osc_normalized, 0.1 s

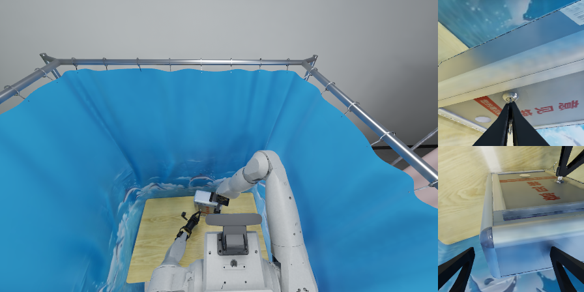R 501 24 291, 23 11 -97, 22 96 16, 90. L 474 170 143, 86 -50 -14, -7 -38 92, 4. Camera -42 67 1440, 69 -4 -72, -2 -100 3

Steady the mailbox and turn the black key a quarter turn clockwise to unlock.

[-0.002, 0.001, 0.000, 0.000, 0.000, 0.000, -0.98, 0.001, -0.002, 0.002, 0.193, -0.032, 0.002, 1.00]
